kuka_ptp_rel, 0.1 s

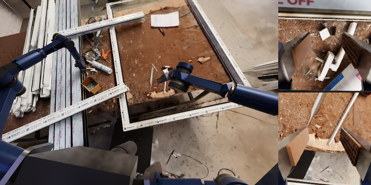R joints 0 34 -109 -98 -60 -133, 504 -244 188, 30 15 -94, 43 -90 -1, 48. L joints 13 59 -37 88 -76 47, 594 452 59, 0 24 -97, 92 37 9, 47. Camera 142 -175 874, 34 12 -93, 14 -99 -7

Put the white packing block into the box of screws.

R: GRIP(49.3)
L: PTP_REL {A1 0.61, A2 0.52, A3 0.82, A4 0.09, A5 0.62, A6 0.14}
L: GRIP(44.8)
